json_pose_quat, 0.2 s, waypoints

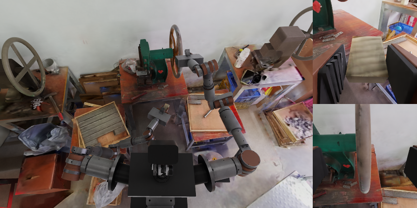R 646 -148 711, 85 11 -51, 12 -99 0, 71. L 452 -38 358, 83 -44 -35, -47 -88 0, 34. Camera -127 24 1508, 47 0 -88, 1 -100 0
{"right": {"position": [0.646, -0.148, 0.711], "rotation": [0.031, -0.867, -0.054, -0.494], "gripper": 0.071}, "left": {"position": [0.452, -0.038, 0.358], "rotation": [0.138, 0.798, -0.198, 0.552], "gripper": 0.034}}

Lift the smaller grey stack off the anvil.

{"right": {"position": [0.648, -0.148, 0.709], "rotation": [0.032, -0.869, -0.054, -0.491], "gripper": 0.072}, "left": {"position": [0.450, -0.038, 0.357], "rotation": [0.139, 0.799, -0.199, 0.550], "gripper": 0.000}}
